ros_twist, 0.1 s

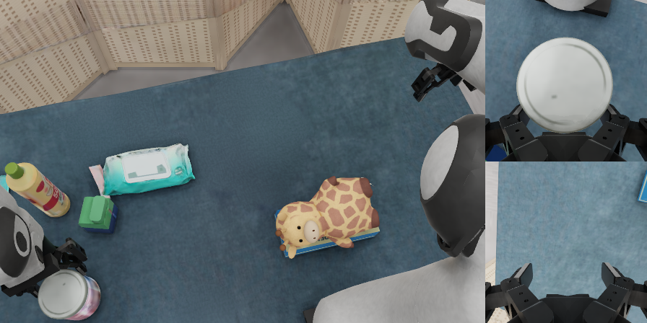R 403 -546 207, 0 0 -100, -18 98 0, 85. L 241 302 74, -33 -9 -94, -26 97 0, 81. Camera 15 -20 1012, 38 -10 -92, -26 -97 0

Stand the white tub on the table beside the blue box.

right_twist: {linear: {x: 0.000, y: 0.000, z: 0.000}, angular: {x: 0.00, y: 0.00, z: 0.00}}
right_gripper: {position: 0.085}
left_twist: {linear: {x: 0.004, y: -0.018, z: 0.088}, angular: {x: 0.00, y: 0.00, z: 0.00}}
left_gripper: {position: 0.041}
